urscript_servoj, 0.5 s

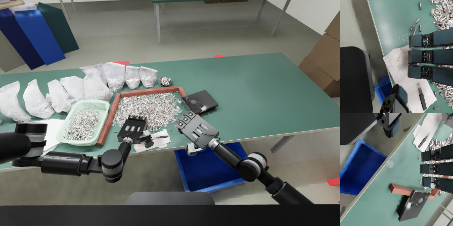R joints 98 -65 -115 -87 37 1 -36, 438 -94 109, 15 -16 -98, -99 -6 -14, 80, tips -110 -53 139, -135 -143 137, -109 -162 137, -85 -182 129. L joints -122 -66 -5 90 41 -81 83, 469 126 47, -22 -6 -97, 84 50 -22, 29, tips -111 68 129, -99 101 127, -76 120 124, -53 139 120. Torso joints 13. Base. Camera 43 0 808, 63 0 -77, 0 -100 0
servoj([1.7116, -1.1420, -2.0009, -1.5122, 0.6406, 0.0252, -0.6310]) # right
rq_move(75) # right
set_thumb([-0.110, -0.053, 0.139]) # right
set_index([-0.135, -0.143, 0.137]) # right
set_middle([-0.109, -0.162, 0.137]) # right
set_ring([-0.085, -0.182, 0.129]) # right
servoj([-2.1303, -1.1455, -0.0805, 1.5652, 0.7199, -1.4151, 1.4554]) # left
rq_move(189) # left
set_thumb([-0.111, 0.068, 0.129]) # left
set_index([-0.099, 0.101, 0.127]) # left
set_middle([-0.076, 0.120, 0.124]) # left
set_ring([-0.053, 0.139, 0.120]) # left
set_torso([0.013])
set_base([0.000, 0.000, 0.0000])

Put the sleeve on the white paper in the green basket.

rq_move(77) # right
set_index([-0.134, -0.142, 0.137]) # right
servoj([-2.1850, -0.9632, -0.0682, 1.7694, 0.6768, -1.4565, 1.4639]) # left
rq_move(191) # left
set_thumb([-0.111, 0.067, 0.130]) # left
set_base([0.000, 0.000, -0.0014])
